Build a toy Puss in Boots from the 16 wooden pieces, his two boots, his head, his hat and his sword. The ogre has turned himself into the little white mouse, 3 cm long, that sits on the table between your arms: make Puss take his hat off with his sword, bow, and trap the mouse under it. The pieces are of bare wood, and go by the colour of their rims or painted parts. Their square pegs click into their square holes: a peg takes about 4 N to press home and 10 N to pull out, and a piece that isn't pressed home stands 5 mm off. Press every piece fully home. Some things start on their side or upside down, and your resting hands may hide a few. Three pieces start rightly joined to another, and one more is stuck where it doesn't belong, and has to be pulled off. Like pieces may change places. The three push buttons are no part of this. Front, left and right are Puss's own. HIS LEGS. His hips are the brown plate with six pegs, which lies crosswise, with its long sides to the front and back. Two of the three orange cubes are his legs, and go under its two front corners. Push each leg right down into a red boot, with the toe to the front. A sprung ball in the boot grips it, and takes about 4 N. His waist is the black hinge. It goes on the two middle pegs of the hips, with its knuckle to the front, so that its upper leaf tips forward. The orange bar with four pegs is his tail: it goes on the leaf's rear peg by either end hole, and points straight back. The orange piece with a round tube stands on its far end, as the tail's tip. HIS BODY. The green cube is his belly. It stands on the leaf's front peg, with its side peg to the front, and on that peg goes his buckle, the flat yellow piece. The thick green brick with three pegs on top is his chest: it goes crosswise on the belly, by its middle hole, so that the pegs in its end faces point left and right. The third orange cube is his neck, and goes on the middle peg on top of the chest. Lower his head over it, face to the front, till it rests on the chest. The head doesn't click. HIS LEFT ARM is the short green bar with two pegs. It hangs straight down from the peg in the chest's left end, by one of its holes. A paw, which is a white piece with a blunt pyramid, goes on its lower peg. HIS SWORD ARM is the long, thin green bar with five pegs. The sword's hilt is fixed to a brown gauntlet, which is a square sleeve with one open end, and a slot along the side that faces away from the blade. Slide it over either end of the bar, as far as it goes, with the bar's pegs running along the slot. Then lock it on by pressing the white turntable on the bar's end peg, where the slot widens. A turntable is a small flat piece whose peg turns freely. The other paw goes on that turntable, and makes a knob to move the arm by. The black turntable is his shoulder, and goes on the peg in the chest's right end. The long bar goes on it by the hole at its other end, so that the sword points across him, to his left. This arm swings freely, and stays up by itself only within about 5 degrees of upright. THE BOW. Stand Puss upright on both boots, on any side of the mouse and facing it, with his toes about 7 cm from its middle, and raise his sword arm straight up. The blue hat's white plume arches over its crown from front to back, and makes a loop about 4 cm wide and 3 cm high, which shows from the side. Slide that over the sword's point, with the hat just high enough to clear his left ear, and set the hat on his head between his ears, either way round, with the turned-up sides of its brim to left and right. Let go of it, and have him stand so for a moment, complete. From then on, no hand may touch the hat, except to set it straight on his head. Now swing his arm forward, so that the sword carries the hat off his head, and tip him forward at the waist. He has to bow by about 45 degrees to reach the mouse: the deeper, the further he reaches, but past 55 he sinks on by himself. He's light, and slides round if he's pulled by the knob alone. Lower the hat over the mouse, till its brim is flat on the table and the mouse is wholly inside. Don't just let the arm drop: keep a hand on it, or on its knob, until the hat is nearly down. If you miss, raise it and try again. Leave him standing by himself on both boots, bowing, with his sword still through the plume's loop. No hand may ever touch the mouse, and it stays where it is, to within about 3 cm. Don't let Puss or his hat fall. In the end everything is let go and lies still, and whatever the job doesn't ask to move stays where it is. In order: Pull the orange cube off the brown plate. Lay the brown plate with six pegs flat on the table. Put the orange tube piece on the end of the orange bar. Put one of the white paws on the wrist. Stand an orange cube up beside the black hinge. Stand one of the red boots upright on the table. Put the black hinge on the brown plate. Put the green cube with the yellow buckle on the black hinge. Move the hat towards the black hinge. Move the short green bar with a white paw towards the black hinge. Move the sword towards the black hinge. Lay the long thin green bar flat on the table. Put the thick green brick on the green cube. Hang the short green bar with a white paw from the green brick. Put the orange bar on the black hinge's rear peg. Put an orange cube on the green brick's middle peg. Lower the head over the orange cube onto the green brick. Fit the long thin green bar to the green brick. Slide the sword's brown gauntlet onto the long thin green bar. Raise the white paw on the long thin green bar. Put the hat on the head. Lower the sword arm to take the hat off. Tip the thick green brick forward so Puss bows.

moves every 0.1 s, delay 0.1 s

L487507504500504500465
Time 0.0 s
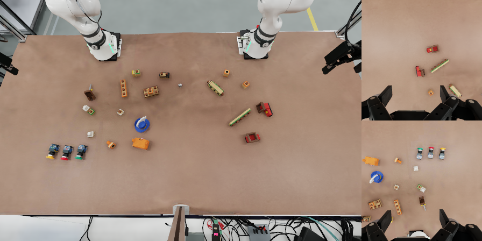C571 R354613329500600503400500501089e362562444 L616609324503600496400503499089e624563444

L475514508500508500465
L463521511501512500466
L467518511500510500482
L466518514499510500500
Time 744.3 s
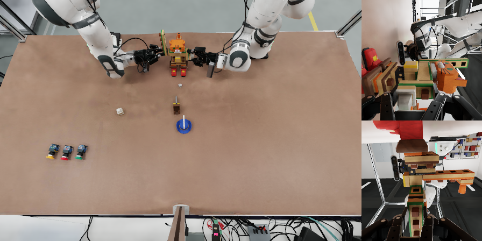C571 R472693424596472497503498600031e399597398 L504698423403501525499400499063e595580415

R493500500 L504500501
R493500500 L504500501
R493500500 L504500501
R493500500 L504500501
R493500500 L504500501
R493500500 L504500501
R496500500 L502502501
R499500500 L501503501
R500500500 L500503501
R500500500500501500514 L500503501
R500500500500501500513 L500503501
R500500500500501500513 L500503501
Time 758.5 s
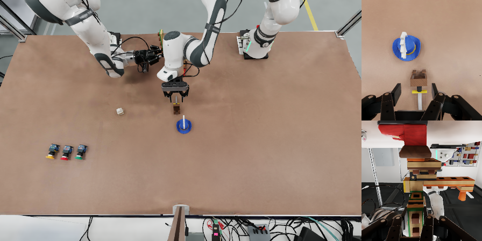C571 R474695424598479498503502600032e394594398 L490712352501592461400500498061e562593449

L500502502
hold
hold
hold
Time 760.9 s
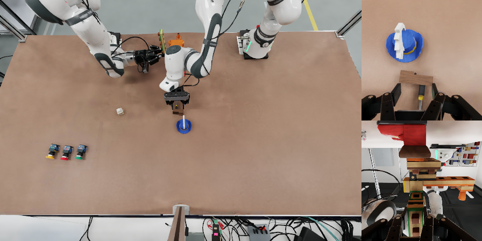C571 R474695424598479498503502600032e394594398 L491727347502592461400501497061e556602443

L492508494500499500460
L494507494500499500460
L497507495500499499460
L500506497500500499473
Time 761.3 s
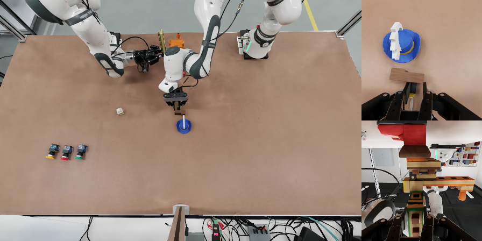C571 R474695424598479498503502600032e394594398 L489728346501592461400499495018e555603443

L501504499500500499482
L502503501500500499489
L503503501500500499489
L503503501500500499489
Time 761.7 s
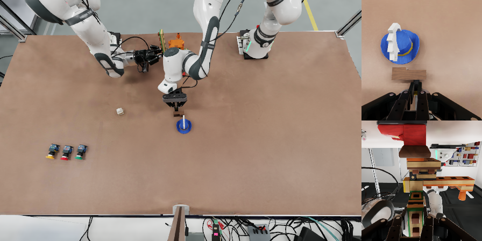C571 R474695424598479498503502600032e394594399 L488728346502592461400500495011e555604443

L503503501
L503503501
L503503501
L503503501
L503497501
L503491501
L503467501
L503443501
L501444502
L501453506
L503469508
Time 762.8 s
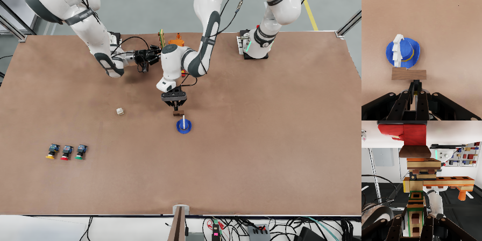C571 R474695424598479498503502600032e394594399 L488718344503592460400501494011e556602445

L506481507
L507487505
L507487505
L507487505
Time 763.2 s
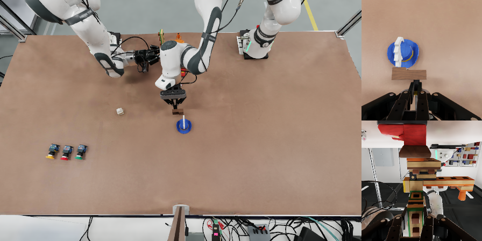C571 R474695424598479498503502600032e394594399 L487717345503592461400500494011e557599445

L506488505
L504491504
L503495502
hold
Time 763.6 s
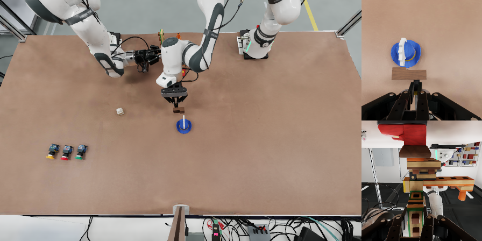C571 R474694424598479498503502600032e394594399 L489713346502592461400501495011e559597446

L499502498
L498503498
L497502497
L497502497
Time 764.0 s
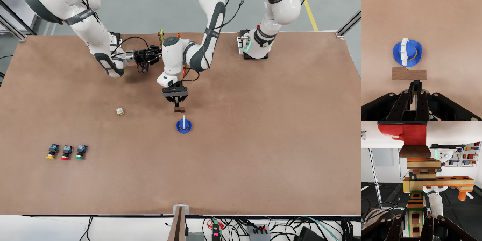C571 R474694424598479498503502600032e394594399 L490713346502592461400501495011e560596446

L497502497
L497502497
L497502497
L497502497
L497502498
L497502498
L497501498
L497501498
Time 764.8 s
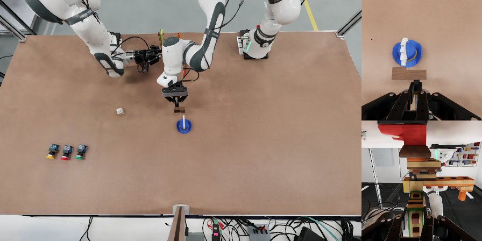C571 R474694424598479498503502600032e394594399 L490714346502592461400500495011e559596446

L498500499
hold
hold
hold
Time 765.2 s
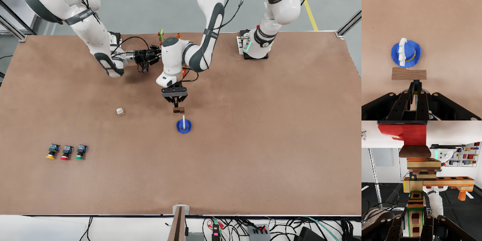C571 R474694424598479498503502600032e394594399 L489714346502592460400500495011e559596445

hold
L509492500509500500490
L517484501517499500490
L529481502525499500490
L536478505530500502490
L541480508532501504490
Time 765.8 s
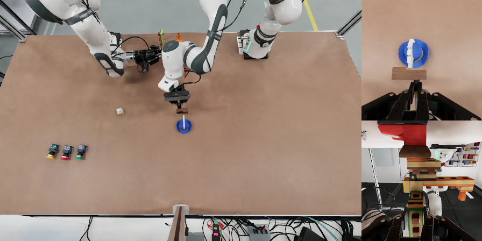C571 R474694424598479498503502600032e394594399 L497712343508596475400506492011e563594439

L543484513531501505490
L528489515524501505490
L526493517523501505490
L526496519524502505490
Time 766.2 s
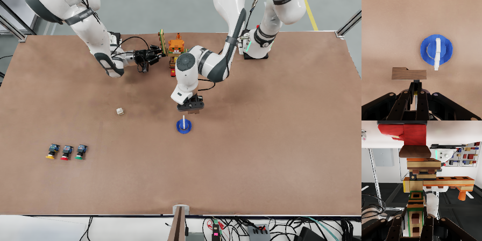C571 R474694424598479498503502600032e394594399 L511709342508600499401508491011e570589429

L520497518521502505490
L524496514522501506490
L527496512523501506490
L521496512520501506490
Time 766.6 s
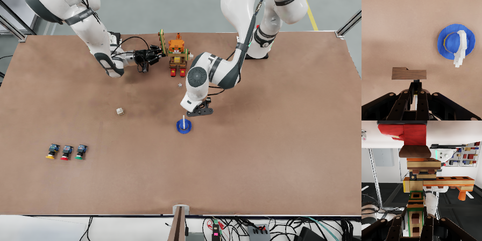C571 R474694424598479498503502600032e394594399 L523710345509598518401510492011e574589423

L524498509521501506490
L525500509523501506490
L519502508520501506490
L521505505521500506490
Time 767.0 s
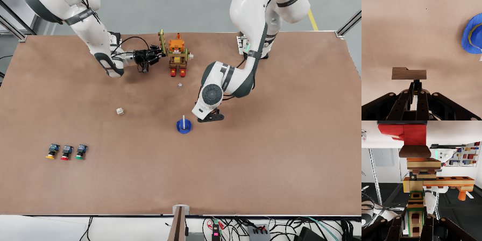C571 R474694424598479498503502600032e394594399 L535710346509593537401512493011e577591415

L523507504523500506490
L516505505520501506490
L518507502521500507490
L520508503522500507490
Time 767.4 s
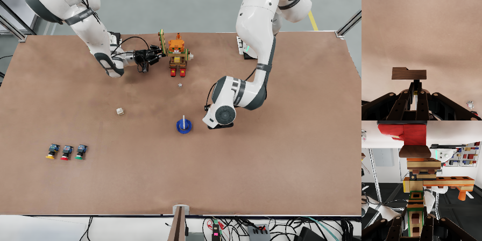C571 R474694424598479498503502600032e394594399 L546712346509584554401515493011e579597406

L513505503519500507490
L515508501521500507490
L517509501523500508490
L509506501519500508490
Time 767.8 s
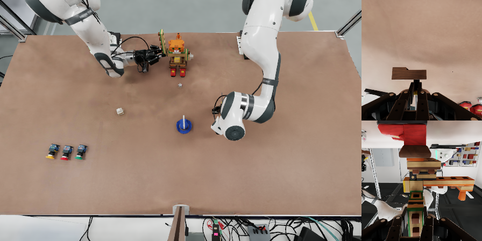C571 R474694424598479498503502600032e394594399 L557714347509571570402517495011e582607397

L507511499520499508490
L503512500521499508490
L498509500518500508490
L492513498512500508490
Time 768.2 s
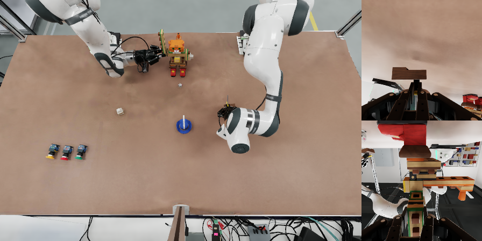C571 R474694424598479498503502600032e394594399 L564718348508557582402519497011e585619389

L487514498506500509490
L484510499504500509490
L483505501503500509490
L484502501502499509490
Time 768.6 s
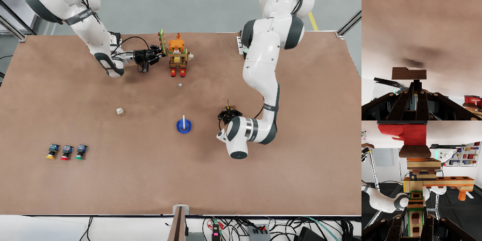C571 R474694424598479498503502600032e394594399 L564724347509554584402519498011e587628385

L486501501502499509490
L487501501502499508490
L486501500502499509490
L486502500502498509490
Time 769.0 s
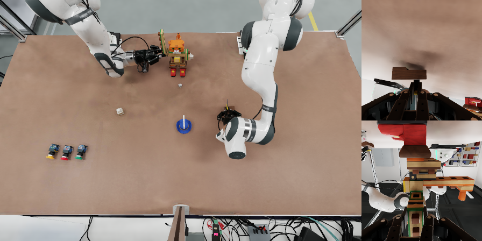C571 R474694424598479498503502600032e394594399 L564725347509553584402519499011e586630385

L486502500502498509490
L486503500502498509490
L486504500502498509490
L486505500502499508490
L486505500502499508490
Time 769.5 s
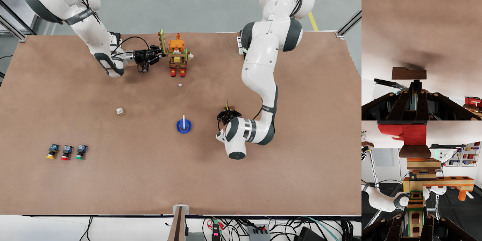C571 R474694424598479498503502600032e394594399 L564725347509553584402519499011e587630384

L486505500502498508490
L486505500501498508490
L486505500501498508490
L486505500501498508490
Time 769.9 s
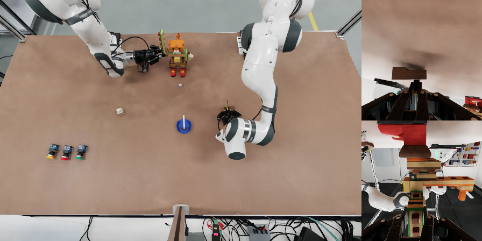C571 R474694424598479498503502600032e394594399 L564725347509553585402518499011e587631384

L487505500501498508490
L490505500500499506490
L491504500500499505490
L493504500500500503490
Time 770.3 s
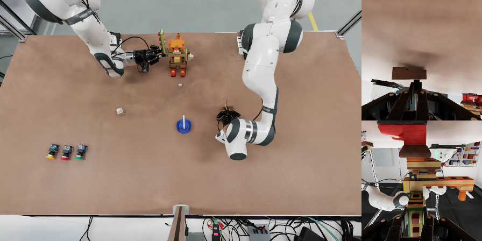C571 R474694424598479498503502600032e394594399 L562726347505552585401513498011e587631384

L495504500
L496504500
L496504500
L497504500
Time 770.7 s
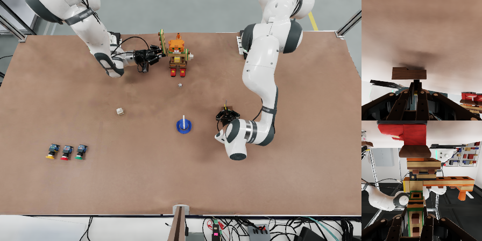C571 R474694424598479498503502600032e394594399 L561726347505552585401513498011e588632384

L497504500
L497504500
L497504500
L497504500
L497504500
L497504500
L497504500
L497503500
L497502500
L497502500499500501525
L497502500499500501525
L498502500499500501525
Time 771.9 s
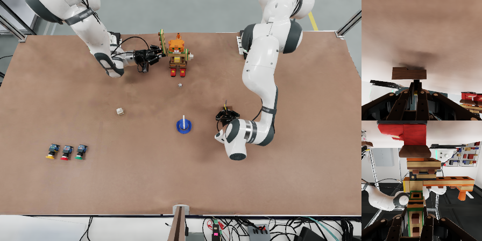C571 R474694424598479498503502600032e394594399 L560726347504553585401512498022e587632384

L500499501500500500514
L502495501
L503493500
L503493500
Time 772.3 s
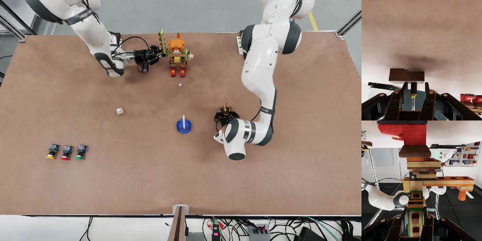C571 R474694424598479498503502600032e394594399 L560728347504553585401512497036e587632384

L503493500
L503493501
L503493501
L502494501
L502496502
L501495497
L501494492
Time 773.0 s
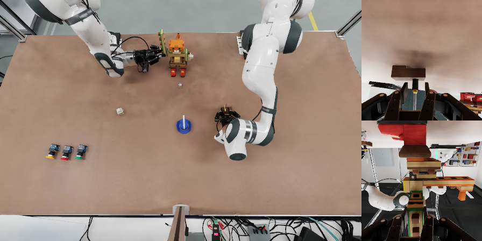C571 R474694424598479498503502600032e394594399 L560726347504553585401512497036e588632383

L499487478
L499485472
L498485464497499500500
L498491466496498500500
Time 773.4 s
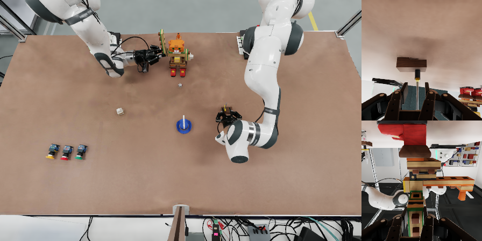C571 R474694424598479498503502600032e394594399 L561718341504553585401511498036e591636382

L497501476497498500500e529566488
L497508486e522555492
L499514494
L498516499
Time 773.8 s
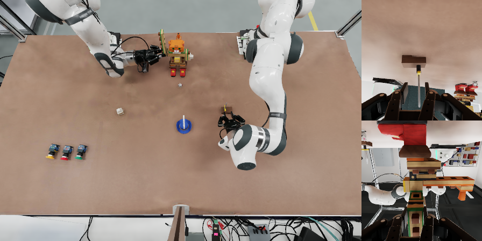C571 R474694424598479498503502600032e394594399 L561715335502555584400509496036e596646379

L496512501
L497508500
L498505498
L498502497
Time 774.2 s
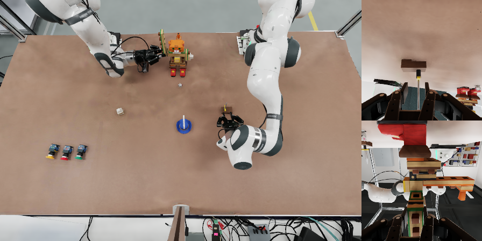C571 R474694424598479498503502600032e394594399 L561719336504554584401511497036e597651379

L497499497
L497497498
L498497499
hold
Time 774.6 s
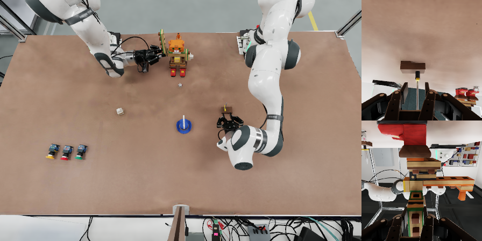C571 R474694424598479498503502600032e394594399 L560718335502555583401510496036e598653379

hold
L502501500
L503501500
L503501500
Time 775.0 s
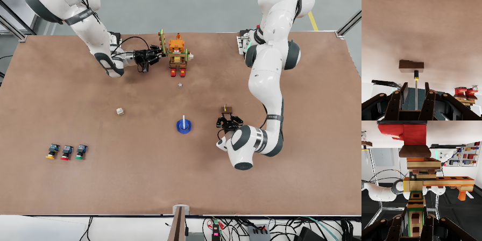C571 R474694424598479498503502600032e394594399 L560718335502555583401510496036e598653379

hold
hold
hold
hold
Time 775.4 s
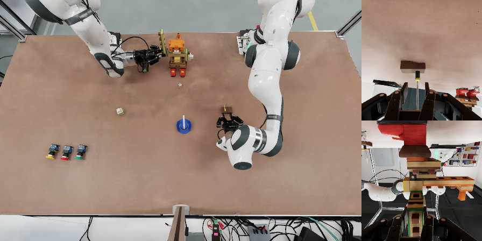C571 R474694424598479498503502600032e394594399 L560718335503555583401511496036e598653379

hold
hold
L497479500496498494525
L494461501493497488525
L494460502493497488524e463417517
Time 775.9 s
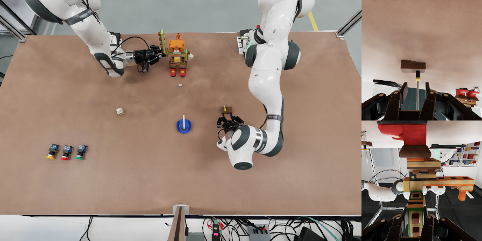C571 R474694424598479498503502600032e394594399 L560717335504556583401514495051e596648380

L493452506490496484510e456404526
L494447511489495480500
L495450515488493478500
L496458515487492478500
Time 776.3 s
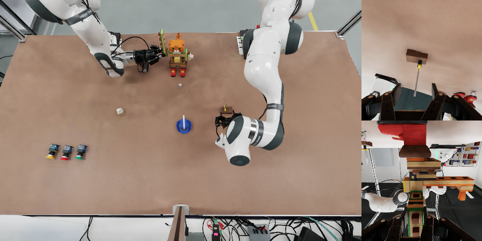C571 R474694424598479498503502600032e394594399 L557703334512564576405530490061e587630385

L498469514486491478500
L499477513485491478500
L500482511484491478500
L499484510484491479500
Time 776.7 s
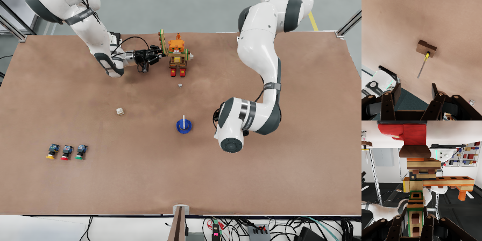C571 R474694424598479498503502600032e394594399 L555695338522571567415548478061e579615395

L499485509483490479500
L498486508482490480500
L499488507481490480500
L499490507481491481500
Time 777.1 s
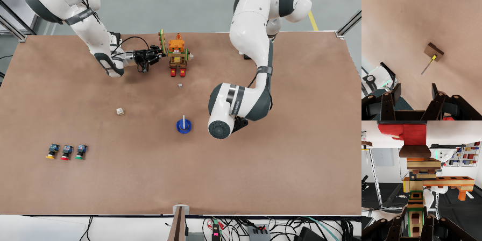C571 R474694424598479498503502600032e394594399 L554691340533575558429560463061e573608404

L499492507480491481500
L498493506479490482500
L498495506479490483500
L498496505478490483500
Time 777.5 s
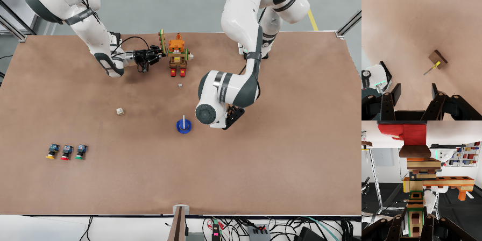C571 R474694424598479498503502600032e394594399 L553691342543577546445563446061e568604413

L499498505478490484500
L499499504477491484500e489489532
L499501504477491485500e489491531
L498503504476491485500
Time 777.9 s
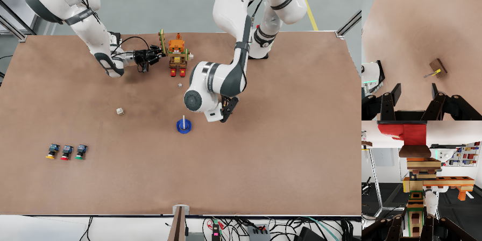C571 R474694424598479498503502600032e394594399 L553693345554577535461559430061e564602421

L499505504476490486500
L499506503475491486500
L499510501475491487500
L500514498474492486500
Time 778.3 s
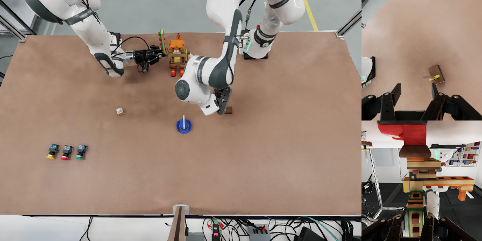C571 R474694424598479498503502600032e394594399 L552697348562575524475547415061e560602429

L500519496473492486500
L501524494472493486500
L501530492472493486500
L501532491472494486500
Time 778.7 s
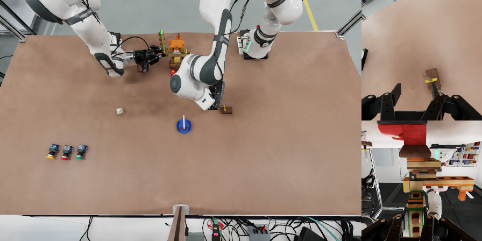C571 R474694424598479498503502600032e394594399 L552705351569571513488530405061e555606436

L501523489478496489500
L500519487482497492500
L499514486484498494500
L497511486486498497500
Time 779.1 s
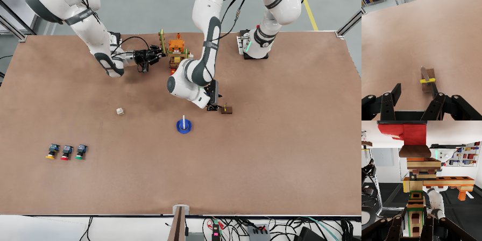C571 R474694424598479498503502600032e394594399 L554715351576565505494515401061e551613441

L496509488488498498500
L495507489489499498500
L494507491490499499500
L493506491491499499500
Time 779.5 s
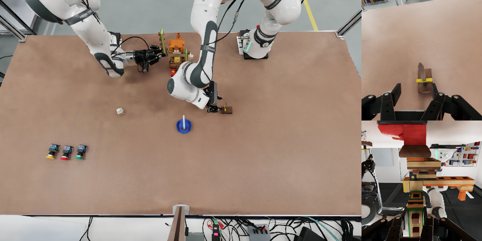C571 R474694424598479498503502600032e394594399 L555719350578563502495509401061e549617442

L493507492491499500500
L492507492492499500500
L492507493492499500500
L492505493493499501500
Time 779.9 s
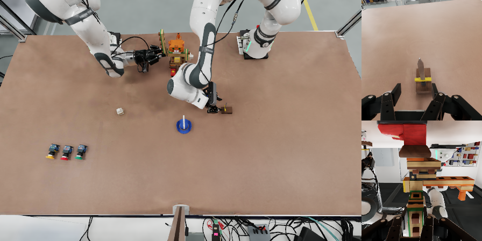C571 R474694424598479498503502600032e394594399 L555721350579561500496506400061e548619442

L491503493494499501500
L490501493495499502500
L490500493495499502500
L489499493495499502500
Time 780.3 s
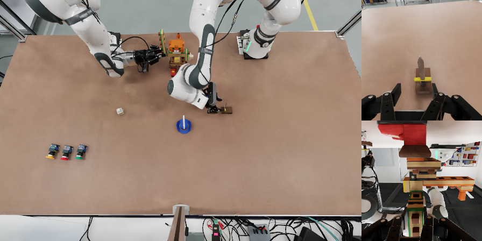C571 R474694424598479498503502600032e394594399 L556722350580560499496505400061e548620443

L490499493495499502500
L490499494496499502500
L493498495497500501500
L496499496
